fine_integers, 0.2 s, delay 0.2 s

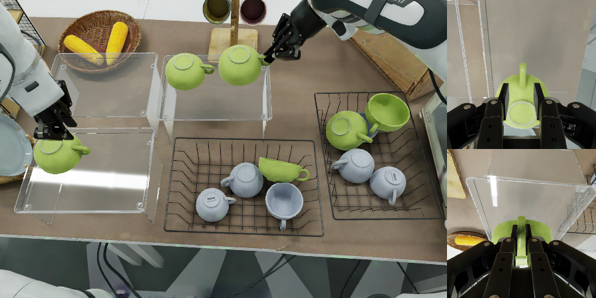R 593 -54 231, -3 55 -83, -99 -11 -3, 11. L 354 379 244, 2 -1 -100, -100 -5 -2, 30. Camera -8 4 855, 47 6 -88, 6 -100 -3
59313,-5439,23111,-19992,17751,5682,1121,35421,37896,24372,-22667,21632,-286,3018

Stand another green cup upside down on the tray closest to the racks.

61914,-4695,19189,-19302,18461,5971,27,35427,37762,24364,-22726,21671,-365,3028
